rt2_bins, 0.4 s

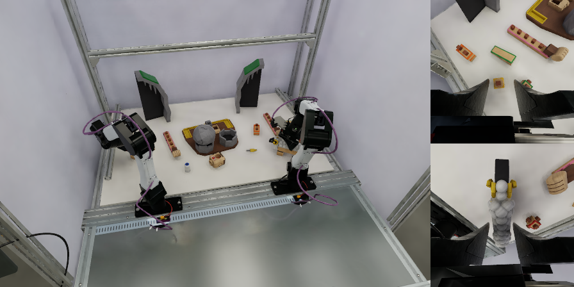R 190 -359 83, 17 22 -96, 84 -54 2, 55. L 325 409 93, 69 -49 -53, -61 -79 -4, 59. Camera -687 178 999, 72 -13 -69, -18 -98 0

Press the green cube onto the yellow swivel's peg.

0 128 128 128 128 128 128 87 117 120 136 165 158 104 75
